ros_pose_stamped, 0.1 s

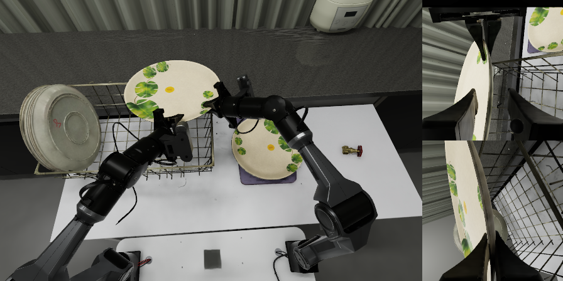R 410 -8 328, 47 73 -49, -41 -32 -86, 3. L 333 70 348, 76 -48 -43, -55 -12 -83, 38. Camera 4 5 865, 47 -3 -88, -6 -100 0
right_pose: {position: {x: 0.4098, y: -0.0076, z: 0.3279}, orientation: {x: -0.805, y: 0.314, z: -0.101, w: 0.494}}
right_gripper: {position: 0.0028}
left_pose: {position: {x: 0.3333, y: 0.0702, z: 0.3482}, orientation: {x: -0.550, y: 0.644, z: -0.507, w: 0.160}}
left_gripper: {position: 0.0380}

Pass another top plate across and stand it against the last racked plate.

right_pose: {position: {x: 0.4096, y: -0.0076, z: 0.3278}, orientation: {x: -0.805, y: 0.314, z: -0.100, w: 0.494}}
right_gripper: {position: 0.0003}
left_pose: {position: {x: 0.3536, y: 0.0526, z: 0.3426}, orientation: {x: -0.546, y: 0.640, z: -0.516, w: 0.163}}
left_gripper: {position: 0.0221}
